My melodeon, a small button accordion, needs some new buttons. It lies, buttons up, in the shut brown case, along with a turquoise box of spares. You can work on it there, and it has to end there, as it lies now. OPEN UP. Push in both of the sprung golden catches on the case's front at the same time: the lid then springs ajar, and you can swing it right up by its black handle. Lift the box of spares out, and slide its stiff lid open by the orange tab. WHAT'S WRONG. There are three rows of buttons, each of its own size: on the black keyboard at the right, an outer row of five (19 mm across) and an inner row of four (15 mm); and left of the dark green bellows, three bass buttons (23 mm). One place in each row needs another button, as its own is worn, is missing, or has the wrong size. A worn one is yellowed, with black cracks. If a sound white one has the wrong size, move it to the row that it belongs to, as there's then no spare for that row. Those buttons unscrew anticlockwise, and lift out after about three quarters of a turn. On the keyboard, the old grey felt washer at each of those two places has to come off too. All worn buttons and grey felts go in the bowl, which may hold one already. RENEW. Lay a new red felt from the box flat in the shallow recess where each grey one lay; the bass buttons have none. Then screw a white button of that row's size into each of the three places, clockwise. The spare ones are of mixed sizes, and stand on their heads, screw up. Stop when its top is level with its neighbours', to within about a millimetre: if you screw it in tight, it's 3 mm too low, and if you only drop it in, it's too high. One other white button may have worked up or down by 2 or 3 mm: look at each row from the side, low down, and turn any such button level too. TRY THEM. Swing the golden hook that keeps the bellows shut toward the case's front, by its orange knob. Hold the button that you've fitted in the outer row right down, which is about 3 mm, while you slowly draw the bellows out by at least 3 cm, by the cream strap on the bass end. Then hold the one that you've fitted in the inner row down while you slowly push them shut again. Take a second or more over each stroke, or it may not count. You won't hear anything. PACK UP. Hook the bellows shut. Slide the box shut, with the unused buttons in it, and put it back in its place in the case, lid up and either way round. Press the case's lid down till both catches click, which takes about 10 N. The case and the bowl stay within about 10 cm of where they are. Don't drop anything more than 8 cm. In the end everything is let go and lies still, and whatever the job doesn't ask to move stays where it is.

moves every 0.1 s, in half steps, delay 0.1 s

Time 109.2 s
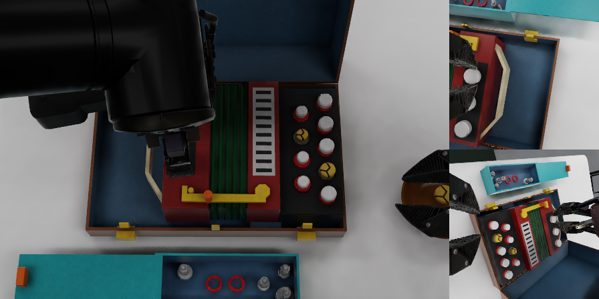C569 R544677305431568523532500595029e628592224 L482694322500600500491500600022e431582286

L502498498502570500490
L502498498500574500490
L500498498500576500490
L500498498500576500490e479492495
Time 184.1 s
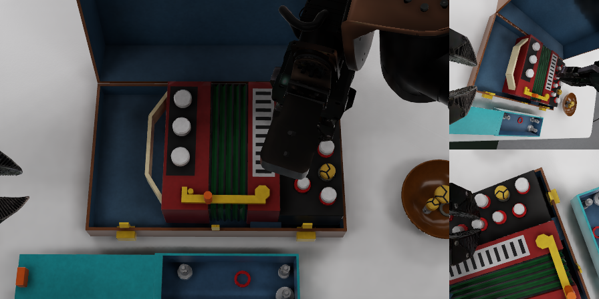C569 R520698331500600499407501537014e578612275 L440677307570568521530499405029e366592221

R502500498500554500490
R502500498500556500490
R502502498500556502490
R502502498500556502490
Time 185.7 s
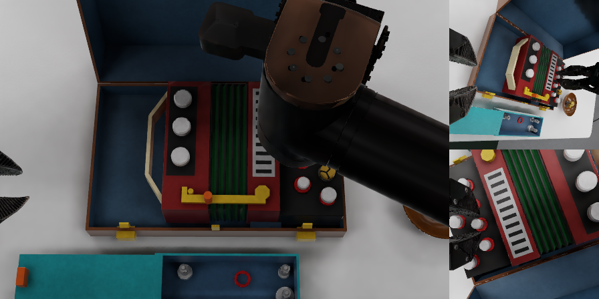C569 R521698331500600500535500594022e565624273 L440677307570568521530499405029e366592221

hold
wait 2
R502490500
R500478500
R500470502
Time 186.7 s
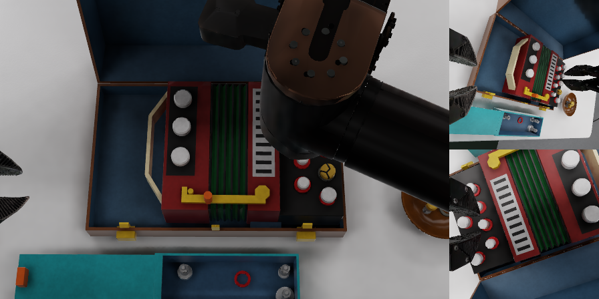C569 R521692330499600500535501594023e567621274 L440677307570568521530499405029e366592221

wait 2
R500498500500458500500
R500500500500414500500
R506500501502398500500
R504498501502396500500
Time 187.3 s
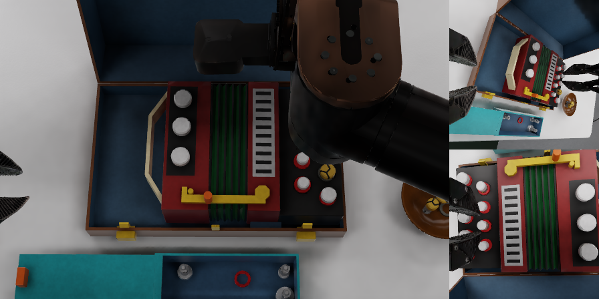C569 R520693330499600499485501599023e575618273 L440677307570568521530499405029e366592221

R504498501502396500500e549458502
R507498505502398500500e532454507
R511496508502398498500
R509498509502398498500
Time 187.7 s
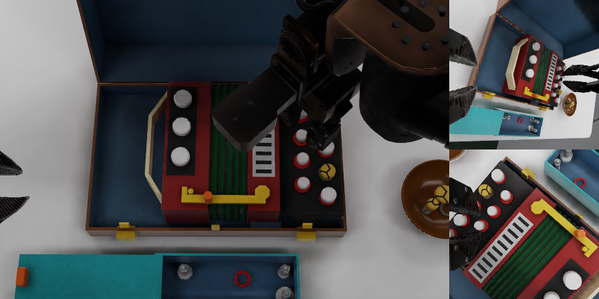C569 R520693330499600499427500569023e582612273 L440677307570568521530499405029e366592221

R508498509502402498500
R507498507500434498500
R507498507500430498500
R503500506502410500500
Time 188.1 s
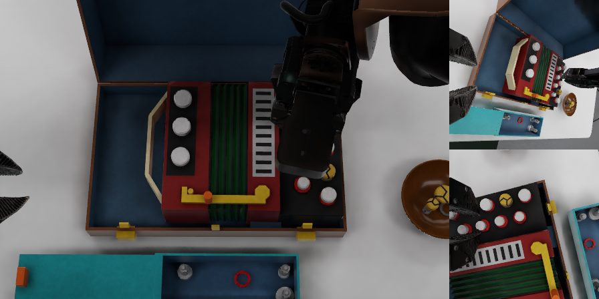C569 R520693330500600499401500515023e578606277 L440677307570568521530499405029e366592221

R505496505500398500500
R507494505500408498500
R505492503500418498500
R496492501498418500500
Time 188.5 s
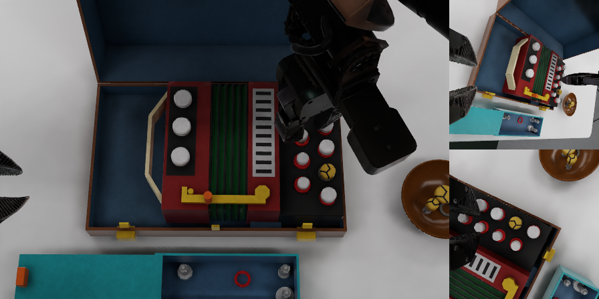C569 R522693331500600501413501451023e565599282 L440677307570568521530499405029e366592221

R494492499498410500500e495438509
R497492496500390498500e511420506
R503492495499370496500e525414502
R512496486497358492500e534416497
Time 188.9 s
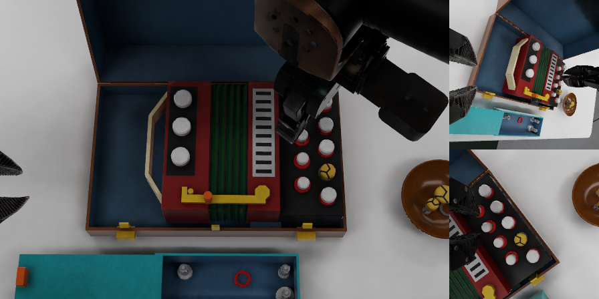C569 R519693333497600503447501415023e564591283 L440677307570568521530499405029e366592221

R516498473496354490500e537426492
R523502468494364489500e537444490
R523504478497386492500
R513502494499442496500
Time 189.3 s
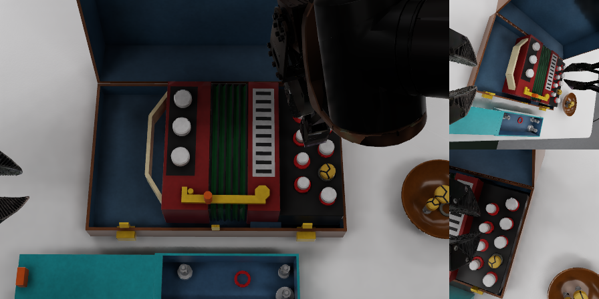C569 R519692331499600501547501412023e570579282 L440677307570568521530499405029e366592221

R510500496500486498500
hold
hold
hold
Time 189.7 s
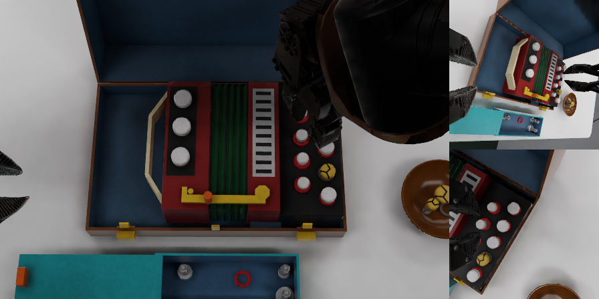C569 R521692331500600501552501415023e571578282 L440677307570568521530499405029e366592221

hold
R500502500
hold
R498506498
R496510499
R496514499
R498516502
R500512502e504522501
R500512500e506522501
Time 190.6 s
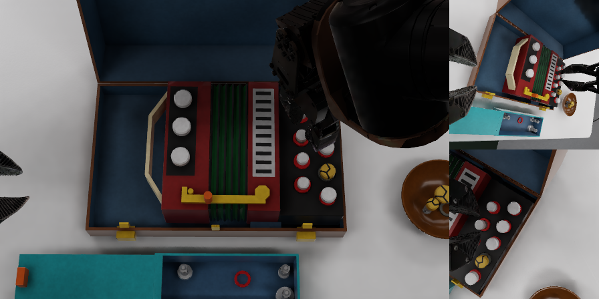C569 R520695331500600501553501415023e571580282 L440677307570568521530499405029e366592221

R496514499
R498512498
R498510502
R498508502
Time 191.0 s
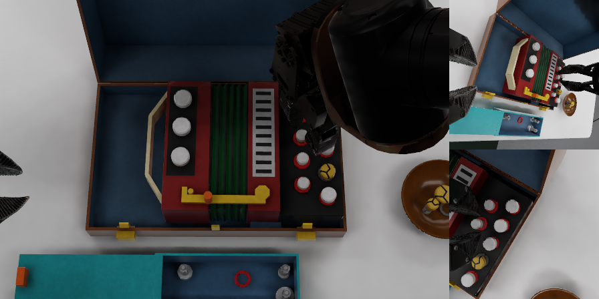C569 R520697331500600501552501415023e571582282 L440677307570568521530499405029e366592221

R498506500500502500483
R498502500500502500483
R498500500500500500488
R498500502500500500493
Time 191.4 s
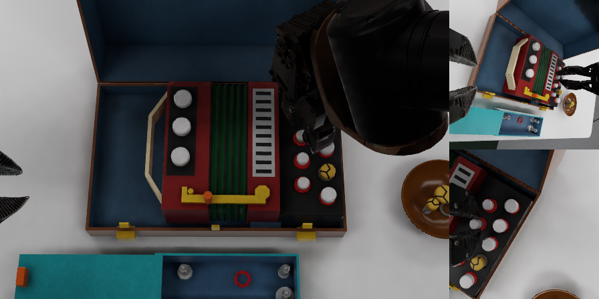C569 R520698331500600501552500414014e571583282 L440677307570568521530499405029e366592221

R498500502500500500493
R498500500500500500493
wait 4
R498500502500528500490
R498500502500556500490
